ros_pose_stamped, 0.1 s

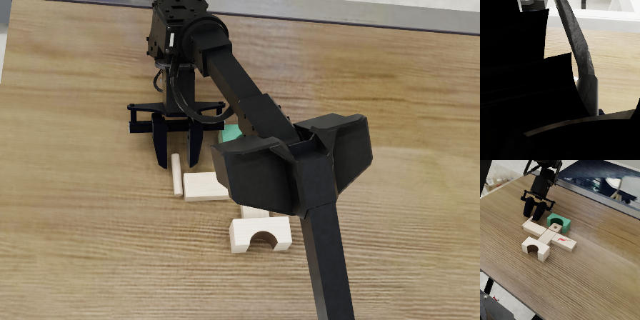R 320 131 18, -71 -5 -70, -7 100 0, 24. Camera 0 185 710, 41 -16 -90, -4 -99 15
pose: {position: {x: 0.3200, y: 0.1309, z: 0.0183}, orientation: {x: 0.034, y: -0.921, z: 0.013, w: 0.387}}
gripper: {position: 0.0241}

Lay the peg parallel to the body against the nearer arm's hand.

pose: {position: {x: 0.3198, y: 0.1335, z: 0.0346}, orientation: {x: 0.034, y: -0.924, z: 0.013, w: 0.380}}
gripper: {position: 0.0252}
